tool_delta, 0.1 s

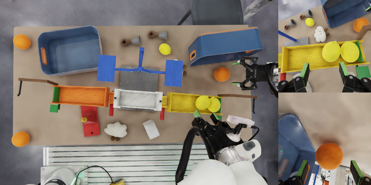R 457 870 120, -67 73 9, 9 20 -97, 83. L 252 683 -58, -12 76 64, 96 26 -13, 62. Camera 931, 2 100 3, 100 -2 0

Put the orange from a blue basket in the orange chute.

R501499527500501500501 L508469449483496517478
